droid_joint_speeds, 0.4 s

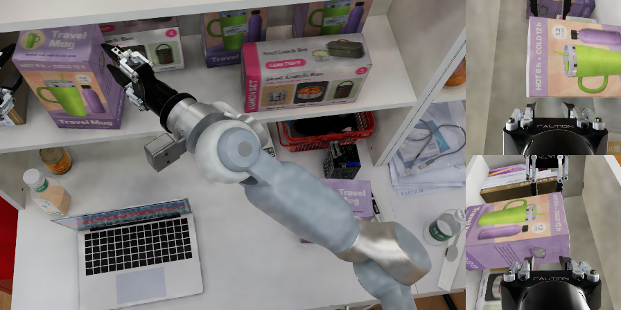R joints 0 84 -18 85 -38 -21 -39, 693 200 526, 76 64 -13, 18 -3 98, 47. L joints 19 -37 -20 -86 21 -13 49, 707 357 530, 91 -37 -17, -17 2 -98, 46. Camera 169 40 1172, 44 -5 -90, -11 -99 0

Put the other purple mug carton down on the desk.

[0.08, 0.03, -0.12, 0.00, 0.05, -0.11, 0.03, 0.55, -0.01, -0.04, 0.02, -0.12, 0.04, 0.14, 0.03, 0.55]
